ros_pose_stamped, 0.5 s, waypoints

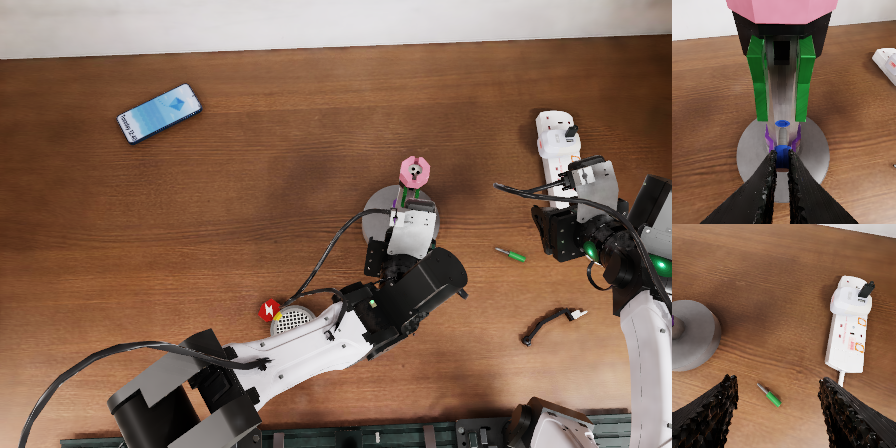R 318 -303 176, 68 16 -71, 23 -97 0, 54. L 316 -84 138, 85 -18 -50, -21 -98 -1, 11. Camera 33 24 906, 35 0 -94, -4 -100 -1
right_pose: {position: {x: 0.3179, y: -0.3030, z: 0.1761}, orientation: {x: -0.919, y: -0.107, z: -0.377, w: 0.044}}
right_gripper: {position: 0.0544}
left_pose: {position: {x: 0.3160, y: -0.0841, z: 0.1376}, orientation: {x: 0.862, y: -0.092, z: 0.496, w: 0.049}}
left_gripper: {position: 0.0108}

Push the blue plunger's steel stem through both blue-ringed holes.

right_pose: {position: {x: 0.3173, y: -0.3026, z: 0.1762}, orientation: {x: -0.919, y: -0.107, z: -0.376, w: 0.044}}
right_gripper: {position: 0.0548}
left_pose: {position: {x: 0.3199, y: -0.0838, z: 0.1389}, orientation: {x: 0.862, y: -0.094, z: 0.495, w: 0.047}}
left_gripper: {position: 0.0000}
